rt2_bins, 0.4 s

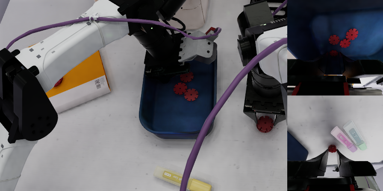R 293 -221 26, 12 -2 -99, -11 -99 1, 30. L 407 -3 20, 0 -24 -97, -100 2 0, 41. Camera 4 -194 689, 43 31 -85, 14 -95 -27

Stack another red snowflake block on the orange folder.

0 128 128 128 128 128 128 195 129 130 122 128 128 128 128
